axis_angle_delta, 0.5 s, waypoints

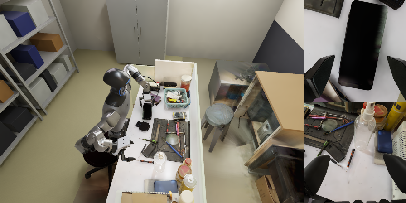R 162 -279 215, 75 30 -59, 35 -93 -3, 82. L 138 175 58, 12 -43 -89, -96 -29 1, 81. Camera 331 -650 1002, -13 68 -73, 98 18 0

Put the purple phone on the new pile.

right position: 0.0 0.0 0.0; rotation: -0.95 -0.25 -0.20 0.1
left position: 0.6 10.2 0.6; rotation: 0.04 -0.01 1.00 35.9; gripper: 8.2
